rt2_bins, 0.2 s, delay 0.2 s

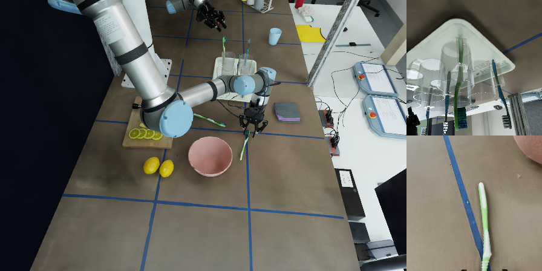R 596 -438 36, -11 -38 -92, -95 32 -2, 43. L 435 187 214, 68 -57 -47, 67 74 7, 42. Camera 403 -1121 985, -3 57 -82, 100 7 1

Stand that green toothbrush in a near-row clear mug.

0 128 128 128 129 128 128 133 128 128 128 128 128 128 133
